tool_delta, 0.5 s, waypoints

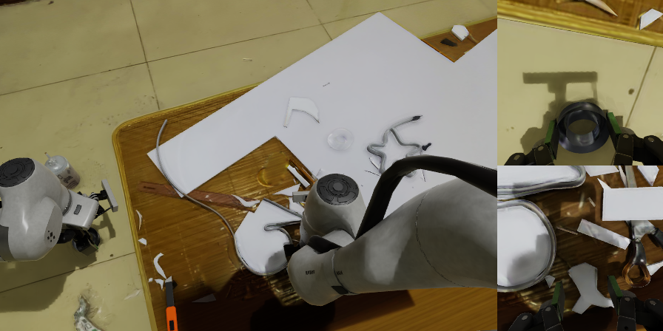R 149 900 265, 1 100 -6, 99 0 14, 57. L -406 919 328, 1 100 0, 58 -1 -81, 63. Camera 936, 0 86 51, 100 0 0

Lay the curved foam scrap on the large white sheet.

R500499505500500499499 L501497500501500500460
